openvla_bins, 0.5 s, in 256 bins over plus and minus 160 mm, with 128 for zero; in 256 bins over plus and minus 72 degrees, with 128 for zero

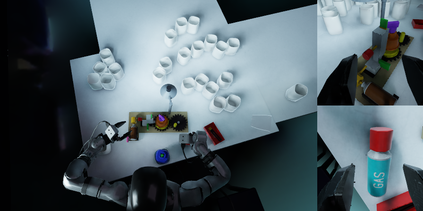R 191 206 1088, -3 33 94, 10 -94 33, 55. L -159 109 997, 78 -46 43, 59 76 -27, 52. Camera 1150, 0 -33 -94

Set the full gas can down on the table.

128 128 129 128 129 128 178 128 128 128 128 128 128 165
